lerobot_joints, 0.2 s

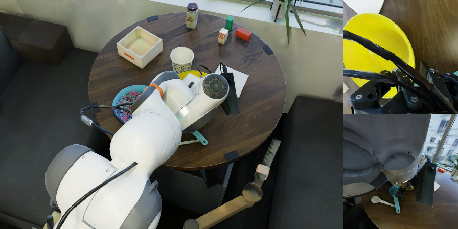R joints 53 -9 -64 -135 17 149 -147, 569 -74 58, 36 22 -91, -78 -46 -42, 34. Camera -111 -260 1074, 51 21 -83, 38 -92 0
{"j1.pos": 53.3, "j2.pos": -9.3, "j3.pos": -64.0, "j4.pos": -134.8, "j5.pos": 17.0, "j6.pos": 148.7, "j7.pos": -147.2, "grip.pos": 39}

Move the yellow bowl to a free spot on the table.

{"j1.pos": 53.4, "j2.pos": -9.3, "j3.pos": -64.0, "j4.pos": -134.8, "j5.pos": 16.9, "j6.pos": 148.8, "j7.pos": -147.0, "grip.pos": 39}
